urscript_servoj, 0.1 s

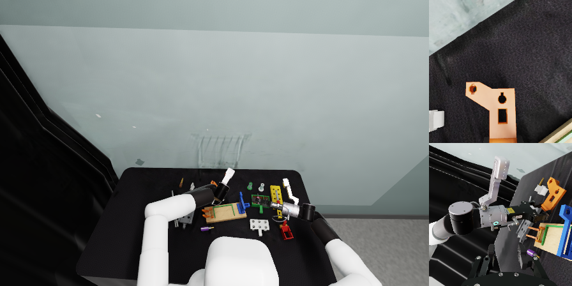R joints 44 55 -60 -74 105 41 46, 487 -140 218, 28 96 -9, 36 -19 -92, 33. L joints -84 13 109 -64 -124 43 48, 580 74 68, 44 12 -89, -37 -88 -30, 40. Camera -79 65 1197, 70 2 -71, 5 -100 3
servoj([0.7729, 0.9547, -1.0519, -1.2973, 1.8339, 0.7128, 0.8066]) # right
rq_move(129) # right
servoj([-1.4629, 0.2241, 1.9041, -1.1168, -2.1558, 0.7423, 0.8439]) # left
rq_move(105) # left

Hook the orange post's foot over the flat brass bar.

servoj([0.7110, 0.8847, -1.0455, -1.2591, 1.8781, 0.6402, 0.8899]) # right
rq_move(128) # right
servoj([-1.4824, 0.3938, 1.8821, -1.3682, -2.0777, 0.5974, 0.7966]) # left
rq_move(255) # left
